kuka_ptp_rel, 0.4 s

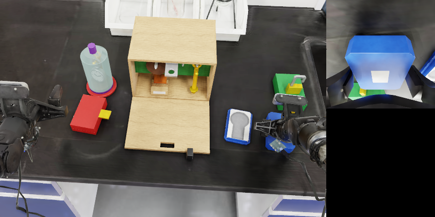R joints 0 123 -78 -9 21 15, 503 -319 26, 52 -7 -85, 13 99 -1, 73. L joints 0 90 -46 -1 -22 1, 460 306 218, 96 0 -29, 0 100 1, 74. Camera 17 -17 816, 56 4 -82, 7 -100 0

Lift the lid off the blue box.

R: PTP_REL {A1 0.01, A2 0.34, A3 0.12, A4 -0.26, A5 -0.40, A6 0.27}
R: GRIP(61.7)
